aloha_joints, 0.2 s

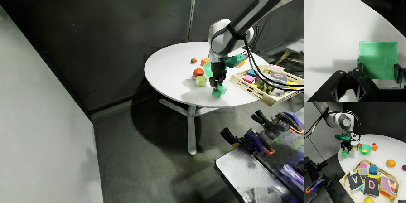R joints -13 32 11 -119 -12 131 -7, 494 -27 57, -32 -4 -95, -24 97 4, 48. Camera 130 531 549, 66 -24 -71, -42 -90 -8
[-0.234, 0.564, 0.197, -2.069, -0.208, 2.283, -0.120, 0.55]

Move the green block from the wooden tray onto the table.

[-0.210, 0.609, 0.176, -2.026, -0.237, 2.305, -0.083, 0.10]
